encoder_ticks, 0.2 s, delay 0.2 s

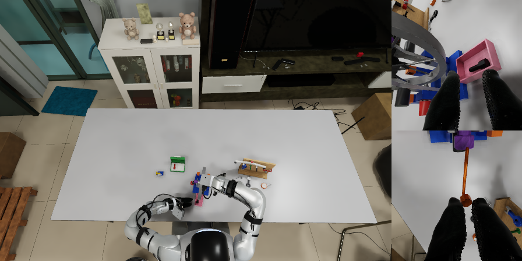R joints -111 -41 101 -5 92 74 15, 277 -80 167, 17 -6 -98, 95 -25 18, 9. L joints -39 65 -86 7 13 -40 9, 216 64 61, 17 -90 -40, -62 22 -75, 21. Camera 28 42 1169, 49 -1 -87, -1 -100 0
783,1581,3194,1994,3094,2892,2218,9,1605,2789,1067,2128,2202,1588,2154,21

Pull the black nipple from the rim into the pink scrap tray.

821,1345,3190,1805,2980,2755,2371,0,1690,2879,1072,2032,2118,1632,2236,20
